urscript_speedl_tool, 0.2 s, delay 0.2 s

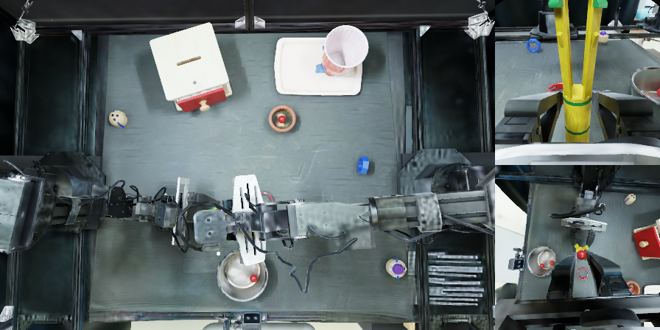R -60 653 -54, -59 80 -6, -10 0 99, 18. L -72 774 -54, 98 16 -9, -9 0 -100, 29. Camera 849, -1 100 8, 100 1 0

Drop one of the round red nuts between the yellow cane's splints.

speedl(in_tool([0.003, -0.001, 0.000, 0.00, 0.00, 0.00]), a=5) # right
rq_move(255) # right
speedl(in_tool([-0.004, -0.002, -0.002, 0.00, 0.00, 0.00]), a=5) # left
rq_move(255) # left
